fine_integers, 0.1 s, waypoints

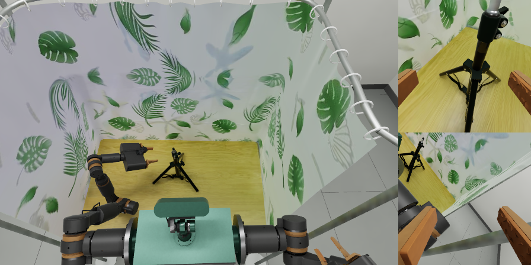R -65 -390 616, 92 22 -33, 40 -61 68, 48. L 424 176 281, 32 -83 -45, -92 -39 6, 72. Camera -158 -48 1303, 57 -1 -82, -2 -100 0
-6541,-39027,61560,20166,11643,15778,4764,42351,17563,28074,18947,-12099,11195,7200

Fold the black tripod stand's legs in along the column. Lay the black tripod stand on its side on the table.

-1734,-32256,59848,22176,8942,15822,4589,41006,14435,28581,16736,-12393,12177,7200
